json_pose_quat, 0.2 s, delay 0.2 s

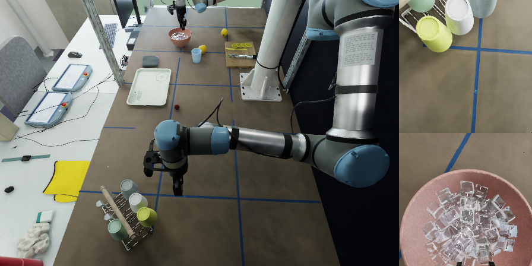R 574 -519 140, 0 0 -100, 48 -88 0, 34. L 466 824 272, -1 0 -100, 5 -100 0, 88. Camera 380 1114 1011, 2 -57 -82, -100 -3 -1
{"right": {"position": [0.574, -0.519, 0.140], "rotation": [0.002, 0.969, 0.247, -0.002], "gripper": 0.034}, "left": {"position": [0.466, 0.824, 0.272], "rotation": [0.000, 1.000, 0.026, -0.005], "gripper": 0.088}}

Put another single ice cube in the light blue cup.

{"right": {"position": [0.580, -0.531, 0.140], "rotation": [0.001, 0.969, 0.248, -0.001], "gripper": 0.033}}
